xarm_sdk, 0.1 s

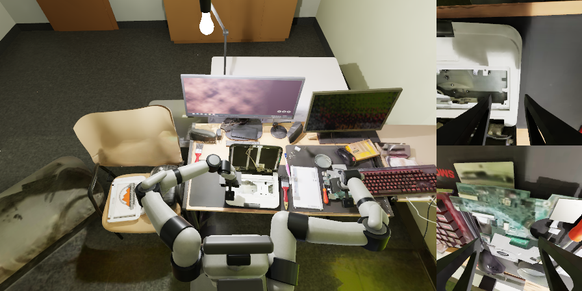R 361 -578 52, 24 -36 -90, 7 93 -36, 73. L 370 -10 77, 4 -2 -100, 9 100 -1, 41. Camera -130 43 1156, 57 0 -82, -2 -100 -1
right.set_servo_cartesian([361.0, -577.7, 52.3, -158.3, 14.4, -178.7])
right.set_gripper_position(691)
left.set_servo_cartesian([369.6, -9.7, 77.4, -179.2, 2.1, 175.0])
left.set_gripper_position(383)

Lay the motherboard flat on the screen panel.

right.set_servo_cartesian([362.3, -582.1, 32.9, -158.8, 13.9, -178.8])
right.set_gripper_position(689)
left.set_servo_cartesian([370.4, -16.1, 123.5, -179.2, 2.7, 174.5])
left.set_gripper_position(457)
